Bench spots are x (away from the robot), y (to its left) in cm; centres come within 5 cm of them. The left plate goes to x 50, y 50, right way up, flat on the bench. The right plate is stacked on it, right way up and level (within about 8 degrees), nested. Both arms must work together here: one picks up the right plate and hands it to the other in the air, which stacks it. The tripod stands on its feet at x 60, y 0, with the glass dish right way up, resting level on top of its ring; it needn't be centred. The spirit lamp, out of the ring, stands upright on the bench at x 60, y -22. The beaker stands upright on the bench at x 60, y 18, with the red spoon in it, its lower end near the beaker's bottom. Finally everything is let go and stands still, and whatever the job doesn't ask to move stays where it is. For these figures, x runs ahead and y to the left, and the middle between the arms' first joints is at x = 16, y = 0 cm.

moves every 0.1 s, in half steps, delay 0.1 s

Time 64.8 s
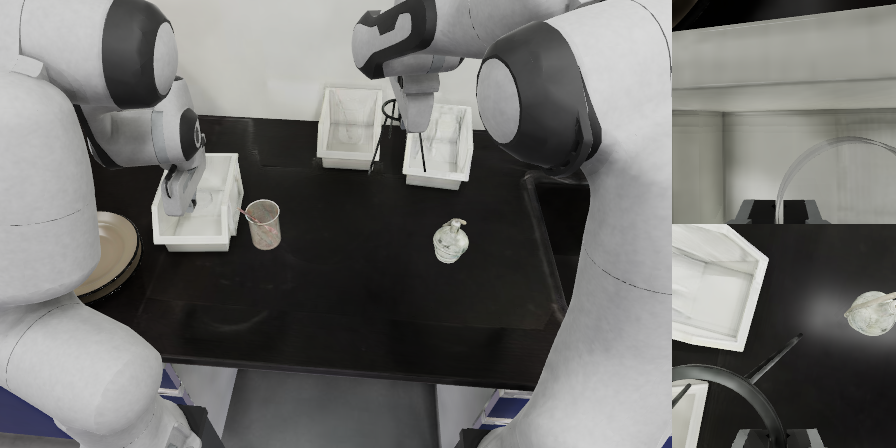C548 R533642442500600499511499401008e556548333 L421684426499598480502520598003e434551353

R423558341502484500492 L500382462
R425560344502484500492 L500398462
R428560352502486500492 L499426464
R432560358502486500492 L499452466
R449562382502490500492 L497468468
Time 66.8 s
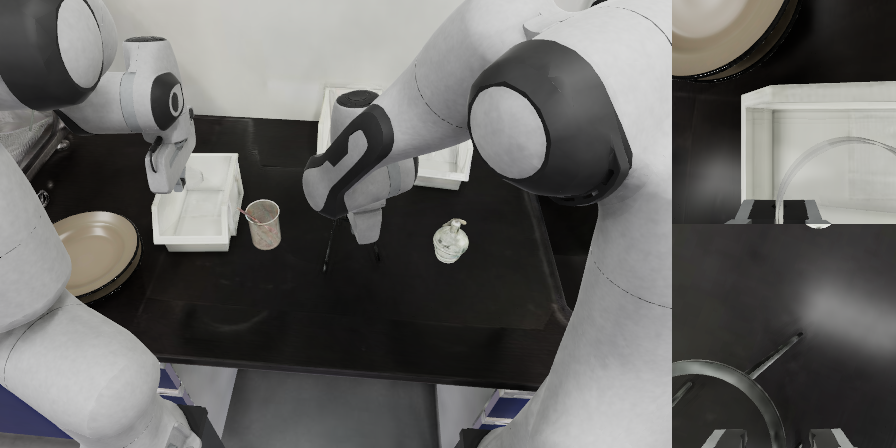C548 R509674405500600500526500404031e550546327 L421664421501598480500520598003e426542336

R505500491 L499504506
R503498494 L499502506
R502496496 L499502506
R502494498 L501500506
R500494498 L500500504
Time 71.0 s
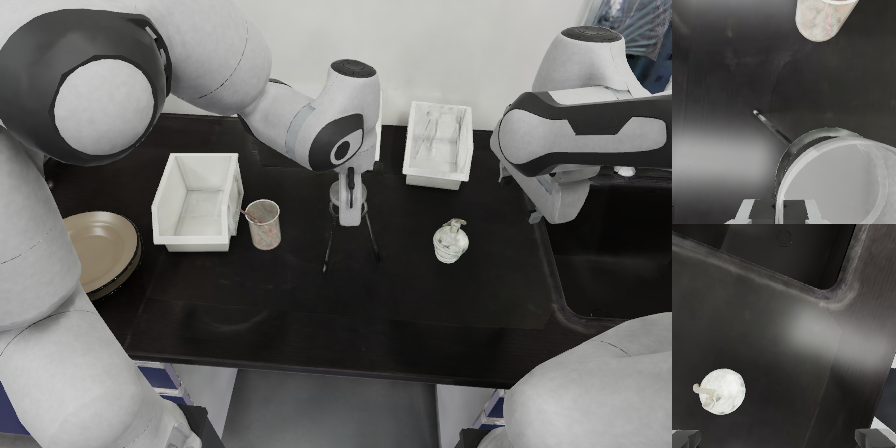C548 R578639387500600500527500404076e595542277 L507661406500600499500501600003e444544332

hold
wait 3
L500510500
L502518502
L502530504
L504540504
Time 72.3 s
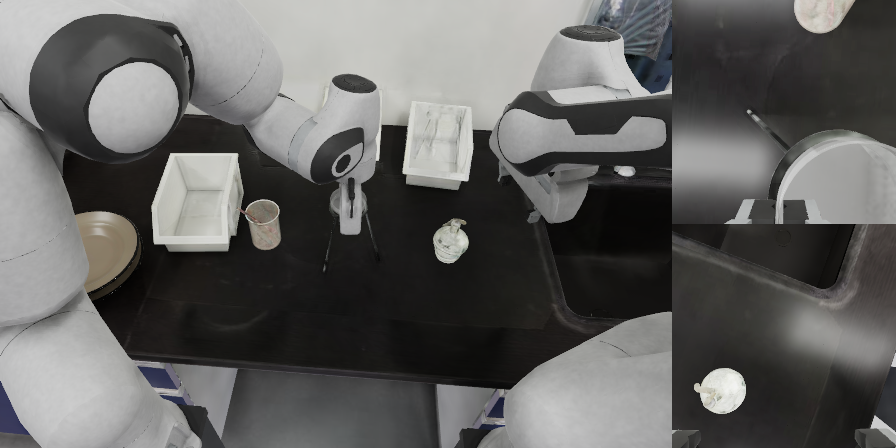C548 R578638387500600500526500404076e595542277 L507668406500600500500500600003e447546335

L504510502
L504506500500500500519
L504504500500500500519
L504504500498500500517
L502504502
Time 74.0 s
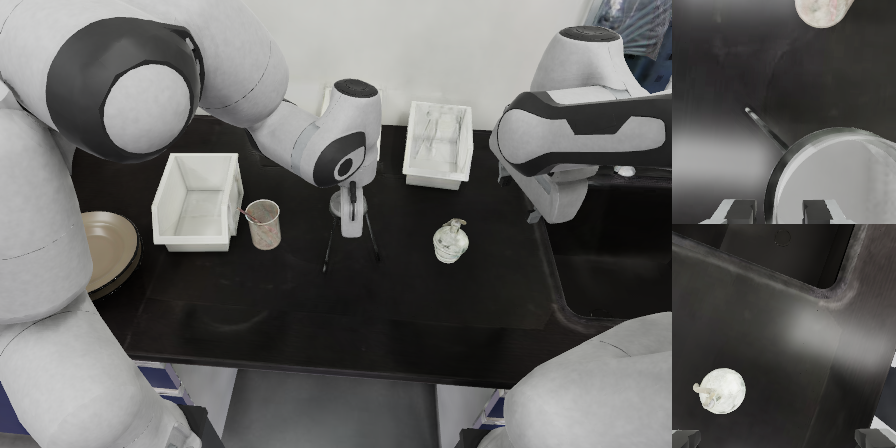C548 R578639387500600500526500404076e595542277 L508670406500600499500501600021e448547336

L498484498
L498468498
L492440497502500498540
L485414491502500498540
L470390485502500498540
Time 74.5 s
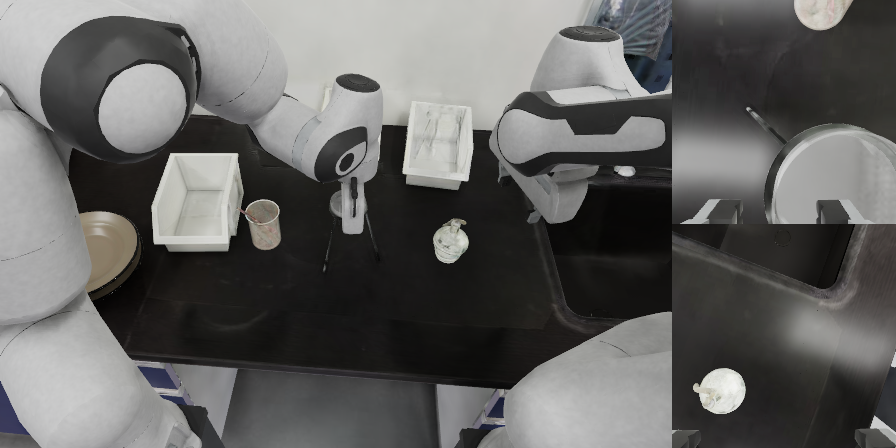C548 R578639387500600500526500404076e595542277 L508667407499600498500502600045e447546335

L460374480502500500522
L454380478502500500511
L450394477
L456432482
L464466485
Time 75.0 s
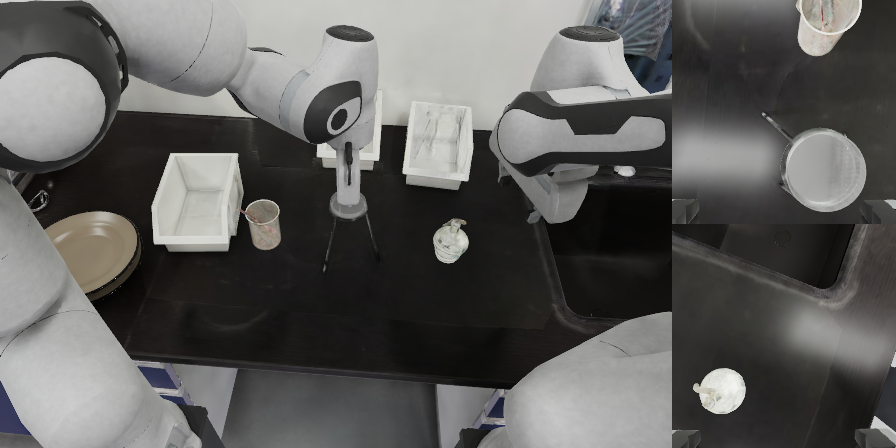C548 R578639387500600500526500403076e595542277 L505647405501600497499503600075e437541326

L471492489
L477504490
L479506492
L484500496
L490496497
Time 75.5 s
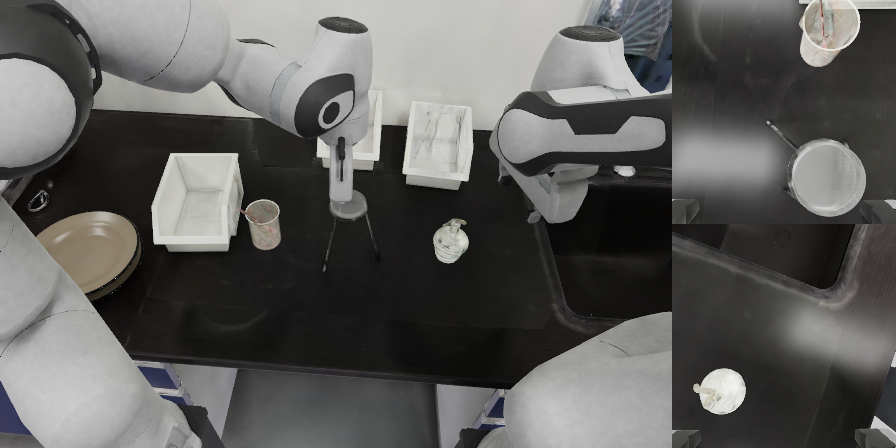C548 R578639387500600500526500403076e595542277 L502645403500600497500503600075e434540323

L494494501
L500494500
L502498502
hold
L502504502
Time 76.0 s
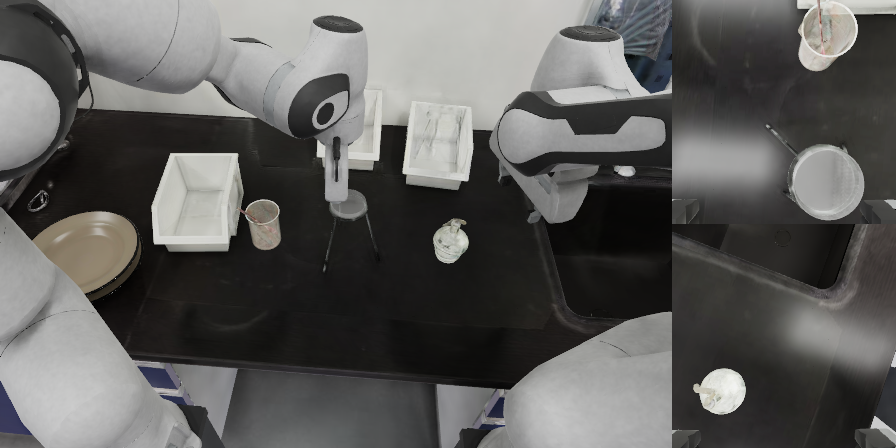C548 R578639387500600500526500403076e595542277 L501643403500600499500501600075e432539322

L502504502
L502504502
L502502502
L502502502
L502502502
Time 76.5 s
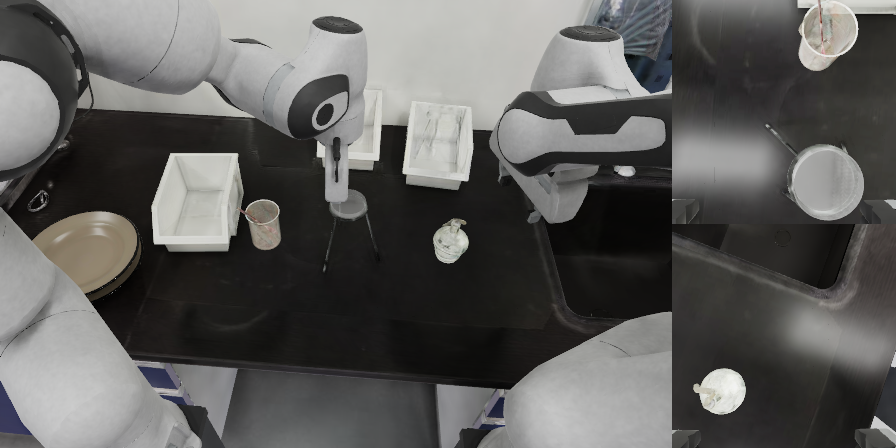C548 R578639387500600500526500403076e595542277 L501644403500600499500501600075e432539322

L502502502
L502502502
L502502502
L502502502
L502502502
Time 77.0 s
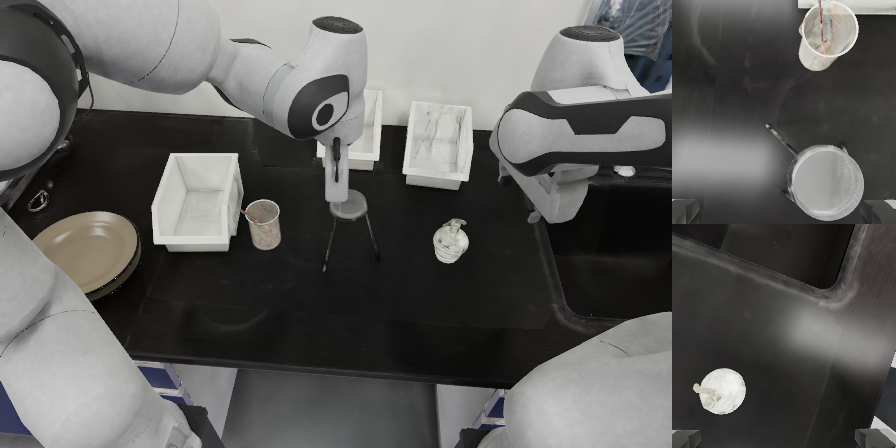C548 R578639387500600500526500404076e595542277 L501644403500600499500501600075e432539322

hold
hold
hold
hold
L504498502
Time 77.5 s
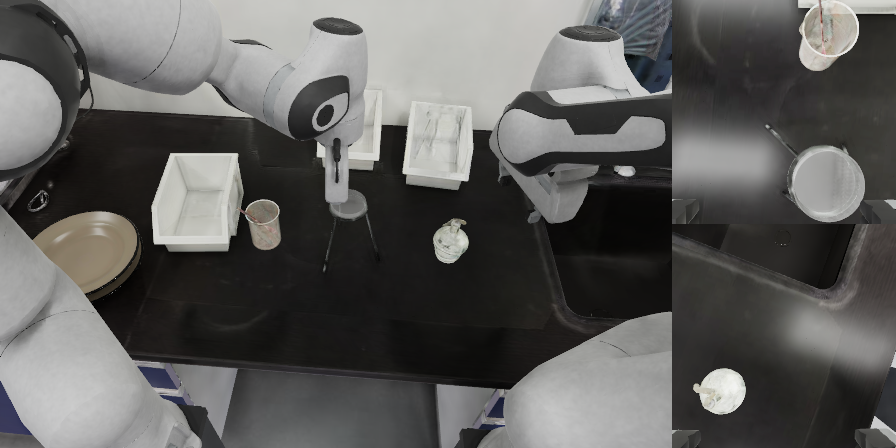C548 R578639387500600500526500404076e595542277 L501644403500600499500501600075e433539322

done
